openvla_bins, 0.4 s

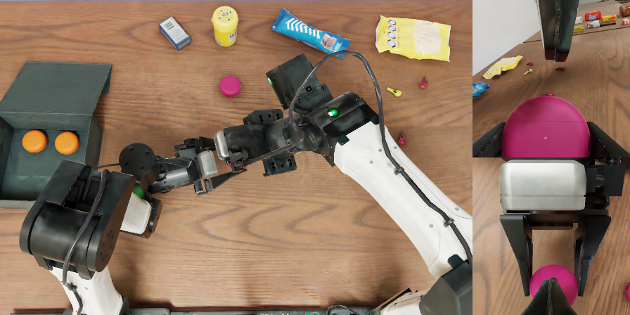R 7 -6 754, -62 23 75, -24 -97 10, 0. L 1 0 819, 96 -24 12, 25 96 -11, 49. Camera 906, 1 -33 -94

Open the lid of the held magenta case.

128 128 128 128 128 128 0 128 128 128 128 128 128 107
